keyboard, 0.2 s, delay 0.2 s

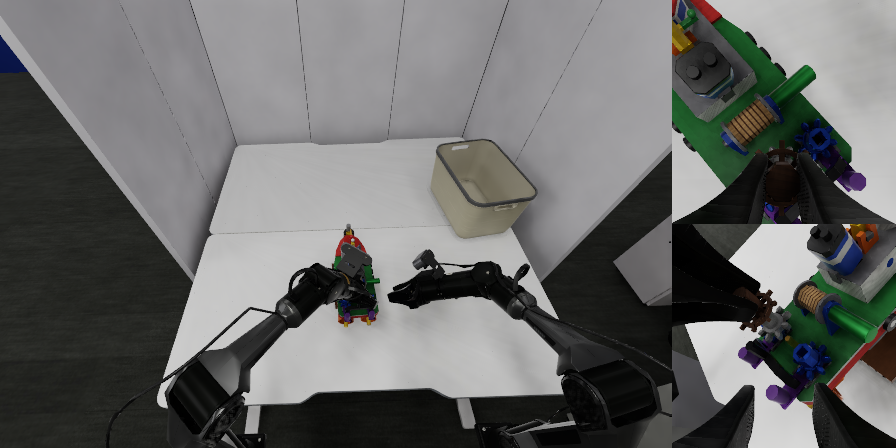R 133 701 359, -81 56 15, 49 52 70, 35. L 33 701 379, 32 85 42, 79 0 -61, 17. Camera 929, -2 76 65, 100 3 0

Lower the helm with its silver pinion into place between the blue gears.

L> x17
